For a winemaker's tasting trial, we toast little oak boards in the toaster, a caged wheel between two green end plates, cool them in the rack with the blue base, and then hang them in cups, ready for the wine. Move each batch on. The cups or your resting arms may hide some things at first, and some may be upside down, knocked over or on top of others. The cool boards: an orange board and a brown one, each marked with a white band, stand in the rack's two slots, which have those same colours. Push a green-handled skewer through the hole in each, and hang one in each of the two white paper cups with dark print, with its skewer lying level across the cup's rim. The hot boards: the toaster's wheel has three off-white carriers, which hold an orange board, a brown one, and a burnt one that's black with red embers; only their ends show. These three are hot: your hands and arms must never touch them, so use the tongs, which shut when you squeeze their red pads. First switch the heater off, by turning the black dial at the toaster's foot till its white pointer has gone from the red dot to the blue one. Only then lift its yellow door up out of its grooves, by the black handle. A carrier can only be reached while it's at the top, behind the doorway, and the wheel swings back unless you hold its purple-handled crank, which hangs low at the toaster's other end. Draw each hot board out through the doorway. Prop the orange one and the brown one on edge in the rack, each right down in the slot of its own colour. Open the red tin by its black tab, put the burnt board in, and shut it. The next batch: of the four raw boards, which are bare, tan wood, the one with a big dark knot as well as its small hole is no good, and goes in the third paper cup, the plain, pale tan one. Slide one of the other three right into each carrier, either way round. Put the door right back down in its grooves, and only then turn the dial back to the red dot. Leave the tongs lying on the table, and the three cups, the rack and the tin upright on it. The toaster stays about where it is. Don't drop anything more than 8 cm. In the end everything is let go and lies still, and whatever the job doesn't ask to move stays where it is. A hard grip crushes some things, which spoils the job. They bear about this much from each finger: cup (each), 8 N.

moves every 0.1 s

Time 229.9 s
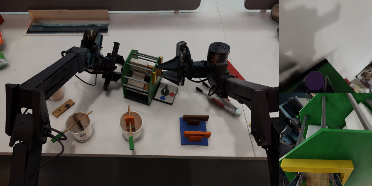C555 R511650374400503504503600503034 L484671394559572537530438573018

hold
hold
hold
R507499498
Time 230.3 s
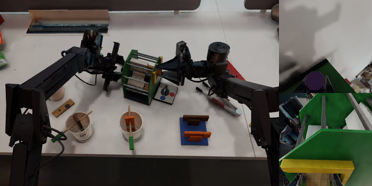C555 R510650374400503504503600503033 L484671393559572537530438573018

R512499496
R516499494
R516498494
R511495496
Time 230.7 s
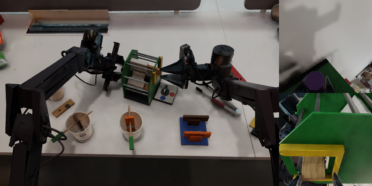C555 R514652372400503504503600501034 L484671393559572537530438573018

R507494499
R504494500502500501476
R502494499502500501476
R503496499501500500486
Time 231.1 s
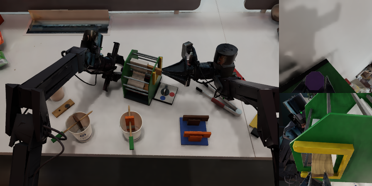C555 R515649372400502504502600505012 L484671393559572537530438573018

R503502500
R502503500
R502503499
R501502499
R496502501
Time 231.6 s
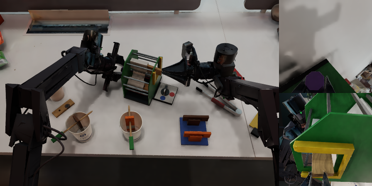C555 R515649372400502504502600504011 L484671393559572537530438573018

R491502502
R489501505
R487501505
R484501506
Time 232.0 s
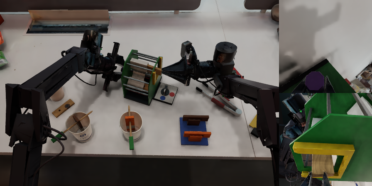C555 R515649373400502501502600504011 L484671393559572537530438573018

R484501506
R482502507500503500500
R480502507500503500500
R478501507500504500500
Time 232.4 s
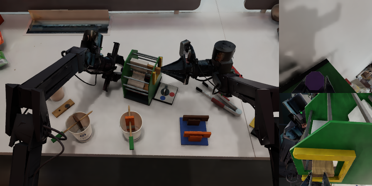C555 R514649374400502501502600504011 L484671393559572537530439573018

R478502506500504500500
R481502505500503500500
R486503503
R489504502
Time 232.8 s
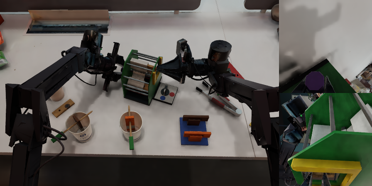C555 R511648375400501502502600505011 L484671393559572537530439573018

R490503502
R490503502
R492503502
R493504501
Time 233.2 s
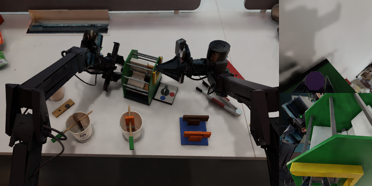C555 R510648375400501503502600505011 L484671393559572537530439573018

R494503501
R495503501
R496504500
R497504500
R496503500
R496503500
R497503501
R497503501
R497503500
R497503500
R497503501
R497503500
R504504497
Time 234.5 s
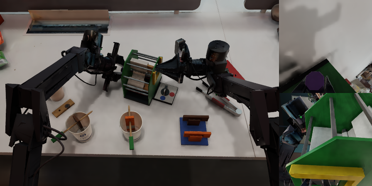C555 R510648375400501503502600505011 L484671393559572537530439573018

R512505494
R524506489501502498500
R536506485505502498500
R534488488517505497500
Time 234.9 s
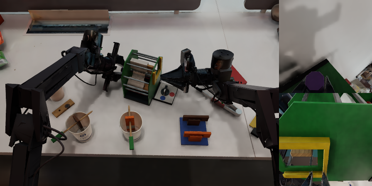C555 R516655370400505508505600502010 L484671393559572537530439573018

R529484492523508496500
R522484493525509495500 L498502496
R520486493526509494500 L497504492
R522487494525509492506 L496504490
